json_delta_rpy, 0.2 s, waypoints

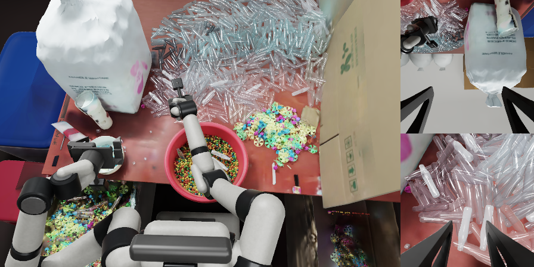R 593 90 107, 55 23 -80, 30 -95 -7, 44. L 279 257 447, 80 4 -60, -4 100 2, 89. Camera 5 -41 1182, 38 3 -92, 4 -100 -1

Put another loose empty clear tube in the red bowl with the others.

{"right": {"position": {"x": -1.2, "y": 2.0, "z": -3.1}, "rotation": {"roll": 0.4, "pitch": 0.5, "yaw": 0.1}}, "left": {"position": {"x": -0.1, "y": -0.1, "z": 0.3}, "rotation": {"roll": 0.0, "pitch": -0.1, "yaw": 0.0}}}
